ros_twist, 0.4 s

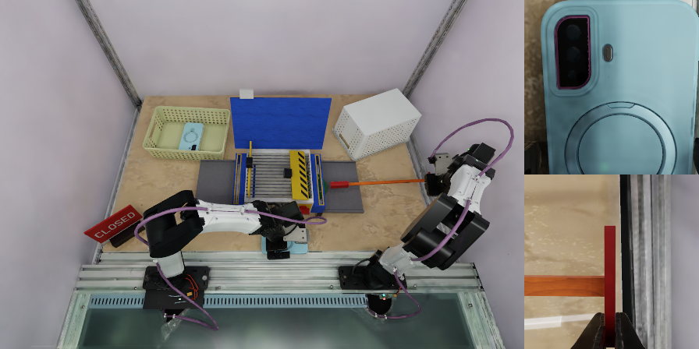R 257 -514 117, 32 -14 -94, -2 -99 14, 4. L 113 -31 14, 1 -29 -96, -100 -1 -1, 88. Camera -166 25 949, 50 1 -87, 0 -100 -1

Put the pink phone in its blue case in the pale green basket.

right_twist: {linear: {x: 0.003, y: -0.001, z: -0.014}, angular: {x: -0.01, y: -0.02, z: 0.00}}
right_gripper: {position: 0.000}
left_twist: {linear: {x: 0.000, y: 0.000, z: 0.000}, angular: {x: 0.00, y: 0.00, z: 0.00}}
left_gripper: {position: 0.080}
